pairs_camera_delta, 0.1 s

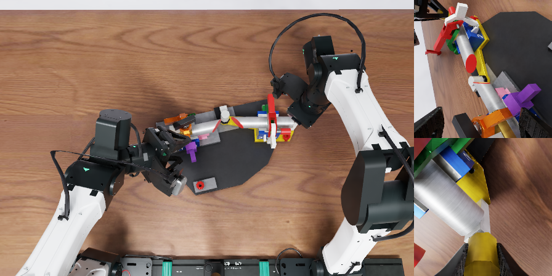R 239 -52 874, -1 30 95, 69 -69 23, 22. L -56 27 769, 74 -12 66, -35 77 53, 59. Camera 908, 0 -32 -95

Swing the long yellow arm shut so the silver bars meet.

R: position x=-10 y=+41 z=-13 rotation rx=-1.5 ry=+4.7 rz=+13.7 grip=-22 | L: position x=+0 y=+0 z=+0 rotation rx=+0.0 ry=-0.1 rz=+0.0 grip=+1
